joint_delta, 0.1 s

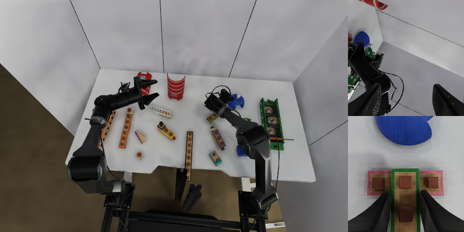R joints 31 124 -94 -36 62 96, 443 -166 39, 36 -36 -86, -73 -69 -2, 31. L joints 7 80 -60 -88 61 -7, 371 163 297, 57 -81 -17, 40 9 91, 55. Camera -149 49 993, 49 3 -87, 7 -100 1

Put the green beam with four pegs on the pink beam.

R501522486506510488469 L500500500500500500501
